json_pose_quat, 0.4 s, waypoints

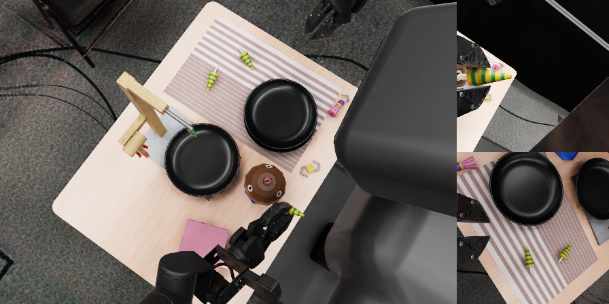R 267 -370 203, 21 37 -91, 87 -49 0, 19. L 75 41 168, -24 -92 -31, -56 40 -73, 26. Camera 162 154 1058, 12 -17 -98, -83 -56 0
{"right": {"position": [0.267, -0.370, 0.203], "rotation": [0.111, -0.844, -0.491, -0.187], "gripper": 0.019}, "left": {"position": [0.075, 0.041, 0.168], "rotation": [0.268, 0.176, -0.791, 0.521], "gripper": 0.026}}

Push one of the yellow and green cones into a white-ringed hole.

{"right": {"position": [0.266, -0.370, 0.203], "gripper": 0.020}, "left": {"position": [0.076, 0.019, 0.154], "rotation": [0.319, 0.095, -0.789, 0.516], "gripper": 0.000}}
